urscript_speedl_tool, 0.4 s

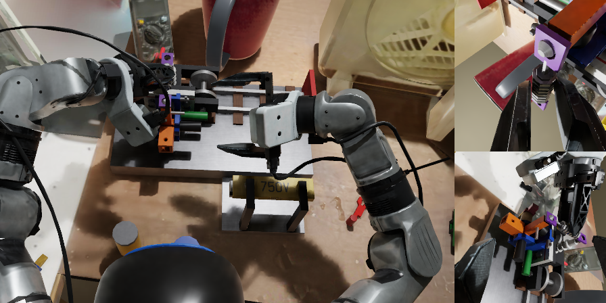R 39 523 331, -91 37 16, -13 -66 74, 81. L -46 553 415, 61 59 53, -71 70 4, 16. Camera 716, 8 88 47, 100 -9 0

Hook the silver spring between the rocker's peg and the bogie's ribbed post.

speedl(in_tool([0.000, 0.000, 0.000, 0.00, 0.00, 0.00]), a=5) # right
rq_move(1) # right
speedl(in_tool([0.007, -0.008, 0.002, 0.06, -0.04, 0.08]), a=5) # left
rq_move(255) # left
